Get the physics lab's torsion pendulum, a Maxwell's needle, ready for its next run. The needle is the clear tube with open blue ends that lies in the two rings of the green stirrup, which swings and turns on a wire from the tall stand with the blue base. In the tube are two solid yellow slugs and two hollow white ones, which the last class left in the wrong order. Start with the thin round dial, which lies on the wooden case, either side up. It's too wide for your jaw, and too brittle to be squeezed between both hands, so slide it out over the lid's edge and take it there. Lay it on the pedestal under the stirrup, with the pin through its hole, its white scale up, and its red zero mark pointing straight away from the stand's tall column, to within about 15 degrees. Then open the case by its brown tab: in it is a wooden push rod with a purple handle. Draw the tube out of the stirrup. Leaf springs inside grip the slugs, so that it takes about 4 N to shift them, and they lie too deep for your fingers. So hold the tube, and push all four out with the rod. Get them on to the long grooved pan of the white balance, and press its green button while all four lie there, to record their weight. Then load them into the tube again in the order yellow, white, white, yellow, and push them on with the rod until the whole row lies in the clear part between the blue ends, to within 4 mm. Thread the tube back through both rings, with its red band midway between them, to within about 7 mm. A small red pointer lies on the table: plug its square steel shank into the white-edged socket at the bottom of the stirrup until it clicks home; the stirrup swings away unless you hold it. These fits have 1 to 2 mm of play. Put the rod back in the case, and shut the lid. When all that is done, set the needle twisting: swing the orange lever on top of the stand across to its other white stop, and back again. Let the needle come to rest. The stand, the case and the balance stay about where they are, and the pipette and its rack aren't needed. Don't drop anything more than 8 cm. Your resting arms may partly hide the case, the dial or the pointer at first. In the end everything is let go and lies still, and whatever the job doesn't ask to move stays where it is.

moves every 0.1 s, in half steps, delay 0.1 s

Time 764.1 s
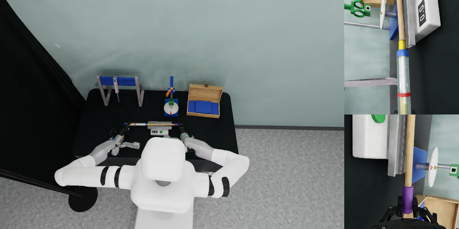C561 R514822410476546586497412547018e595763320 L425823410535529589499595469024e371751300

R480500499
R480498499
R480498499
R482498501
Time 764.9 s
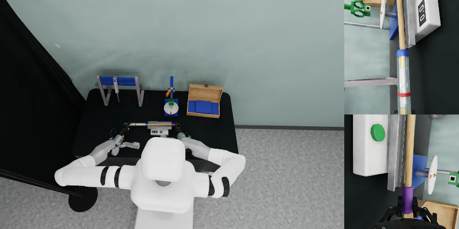C561 R509822410477546586497412547018e591765322 L425823410534529589499595469024e371751300

R476498499
R478498497 L504500498
R500500500500500500490 L500500500
hold
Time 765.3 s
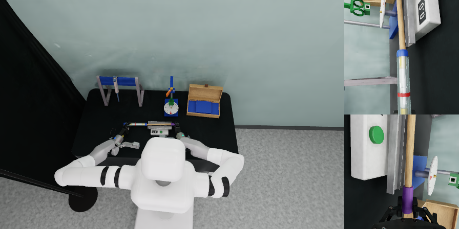C561 R509822410478546586497411546018e590766323 L424823410534529589499595469024e371751300

hold
hold
hold
R500500500
R504498500
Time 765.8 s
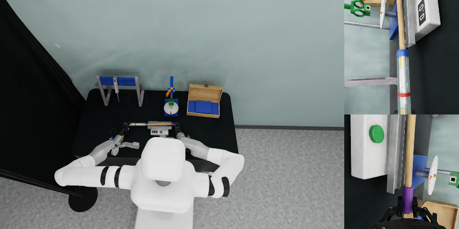C561 R509822410478546586497411546018e590766323 L425823410535529589500595469024e371751300

R508498500
R510498501
R506498502
R504500504
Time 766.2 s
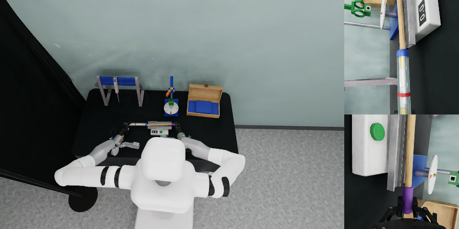C561 R509822410477546586496412546018e591765322 L425823410535529589500595469024e371751300

R504500504
R504500504
R504500504
R504500504
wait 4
R500498502
R500498504
R500500506
R496500506
R490500503
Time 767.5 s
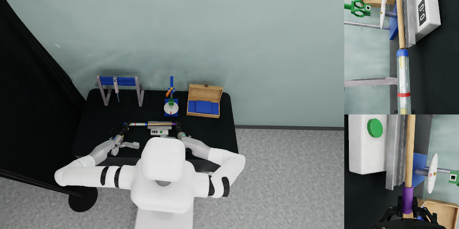C561 R510822411478546586497412546018e591765322 L425823410535529589500595469024e371751300

R486500501
R488500501
R488500499
R484500499
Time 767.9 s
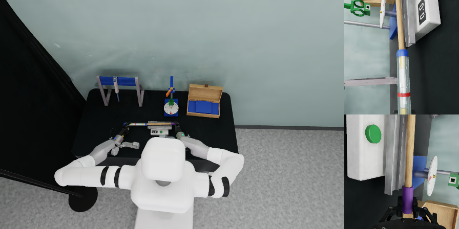C561 R508822412478546586497412547018e590766323 L424823410535529589499595469024e371751300

R484498499
R480498497
R478498495
R482498495
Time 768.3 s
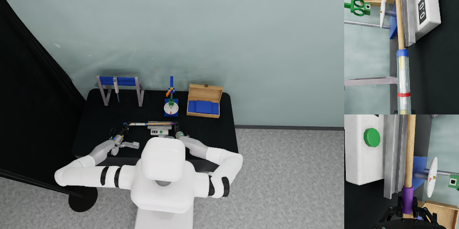C561 R507822412479546586497412547018e588766324 L424823410534529589499595469024e371751300

R488498495
R490498497
R490498497
R490498497
R490498495
R492498496
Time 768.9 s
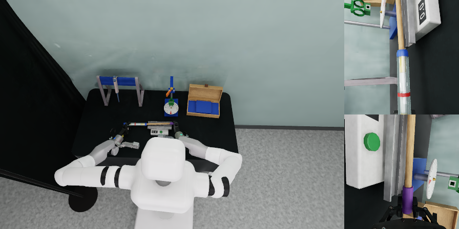C561 R506822412479546586497412547018e588766324 L424823410535529589499595469024e371751300

R492500496
R494500496
R496500498
hold
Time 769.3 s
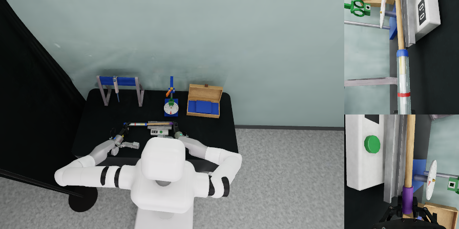C561 R506822412478546586497412546018e588766324 L424823410535529589499595469024e371751300

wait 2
R508500500
R518500499
R542488502
R562478504
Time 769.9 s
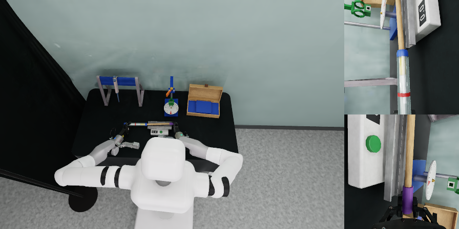C561 R506821411476546586497412547018e590765323 L425823410535529589500595469024e371750300

R587454513 L492494500
R597436517498506498490 L490486501
R616444523494508498490 L494466506502498502490
R626458529492506500490 L497450510
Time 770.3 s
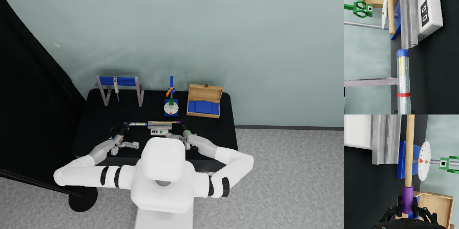C561 R521813411476548584497413549018e601757319 L425821410535529589500595469024e370749300

R638472532488508499490 L525448523506500500490
R642476534488510497490 L548454535510500499490
R642474534488510499490 L567456542512500497490
R646476534488510499490 L571456546514500499490
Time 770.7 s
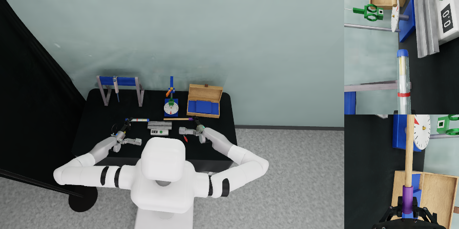C561 R544809415477557579499419558018e612745311 L431812415534525590499596473024e371750301

R644476536490510497490 L573456548514500499490
R644478536488510497490 L575458546512500497490
R625488549486512499490 L573458546514500497490
R610496564486512501490 L571460546514500499490
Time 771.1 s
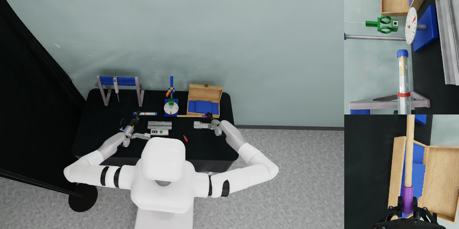C561 R568807420479565573500426567018e616738307 L445803424535517592499598483024e377759306

R585510577486512501490e475522548 L563468549510500499490
R577518588486512501490e462530564 L555470551508500500490
R561528583486512503490 L533482552
R563530579486512501490 L519490555
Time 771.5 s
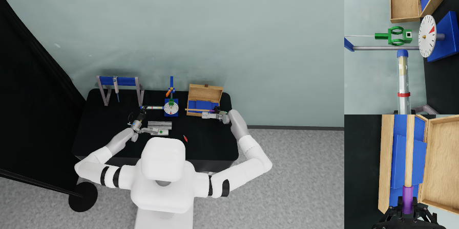C561 R581811434481573565504434575018e611741316 L458798433535510593499599489024e385766314

R545530556492510500490 L511498551
R534536530496508500490 L511496547
R523538509 L506498532
R520532501 L501498518
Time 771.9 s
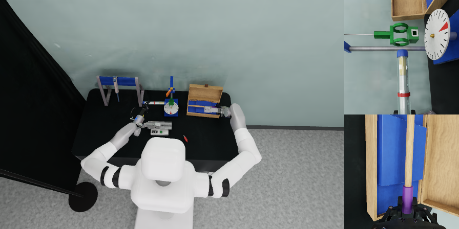C561 R587817444482576562507438578018e603744327 L460797442535510593499599490024e390769319

R518522499 L498502506
R516514499
R516506499
R516504499
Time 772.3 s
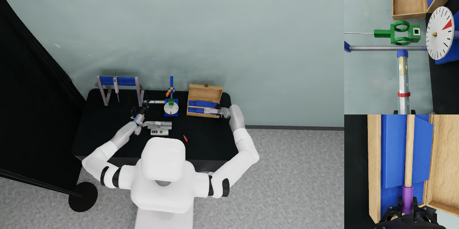C561 R587821444482577562507439579018e601746328 L461797444535510593499599490024e391769321

R516502499
R516502499
R516502499
R516502499
R514502499
R510502499
R506500500
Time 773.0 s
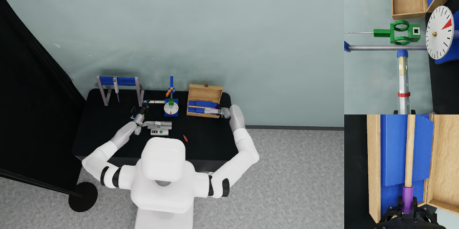C561 R588821444483577562508439579018e601746328 L460797444535510593499599490024e391769321

hold
hold
hold
hold
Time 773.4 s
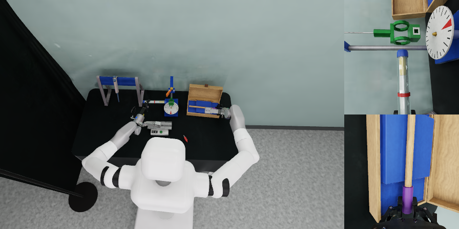C561 R589821444483577562508439579018e601746328 L460797444535510593499599490024e391769321

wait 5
R500500500500500500514
hold
R502490492500500500510
R503482486
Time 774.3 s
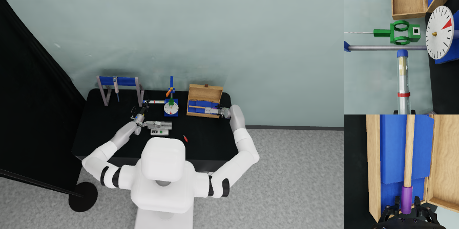C561 R589821443484577562508439579028e602745327 L460797444535510593499599490024e391769321

R501462480504506504500
R495448478507510510500
R478436495513524521505
R465430512518538531505
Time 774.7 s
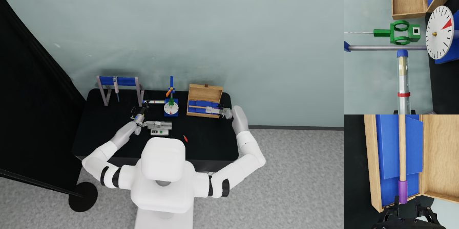C561 R589813440484574566518437575030e607743321 L460797444535510593499599490024e391769321

R451430519520540537508
R451430523522542539506
R456448531520542543506
R454464539521538547500
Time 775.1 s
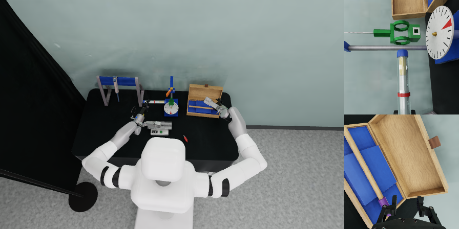C561 R581798445490559580556437553038e608747317 L460797444535510593499599490024e391769321

R460480544521536549500
R465486546519534551500
R469490548519536553500
R469488550521536553500
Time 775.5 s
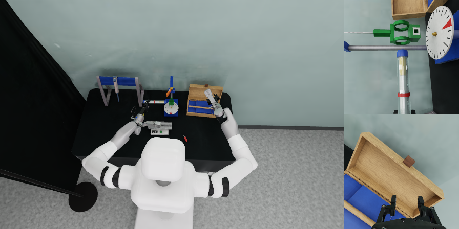C561 R574792455495542590587457525041e600757320 L460797444535510593499599490024e391769321

R467492550519536553505
R471492550519536551505
R475496550516528541500
R483504549510520529500
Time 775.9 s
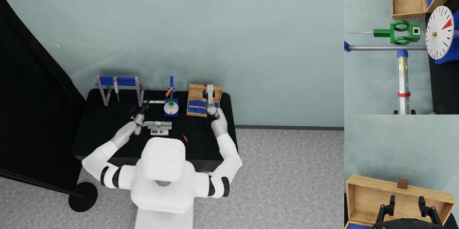C561 R568789465506528596599490497045e585767326 L460797444535510593499599490024e391769321

R496502540505510516500
R500498530502504506500
R505500514
R498496506
